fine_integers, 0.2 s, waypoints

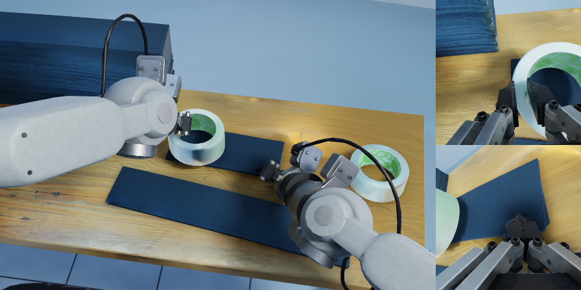R 731 51 17, 69 38 -61, -3 -83 -55, 0. L 749 232 73, 61 5 -79, 8 -100 0, 14. Camera 104 17 806, 64 13 -76, 20 -98 0
73142,5139,1658,-24066,3219,-9532,0,74910,23202,7323,-29438,-1163,-9995,1357

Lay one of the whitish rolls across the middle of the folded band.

72818,4945,774,-24238,3240,-9401,0,76080,19405,7514,-29416,-1198,-10131,0
